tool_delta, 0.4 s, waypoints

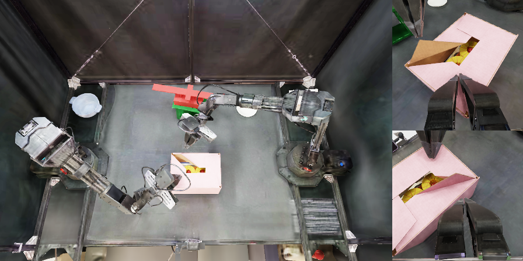R -27 890 342, -49 65 -58, -76 1 65, 0. L -54 904 223, 64 52 57, 65 2 -76, 0. Camera 1033, 1 91 42, 100 -1 0

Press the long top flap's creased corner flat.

R509499501500502499500 L499505501498499500500
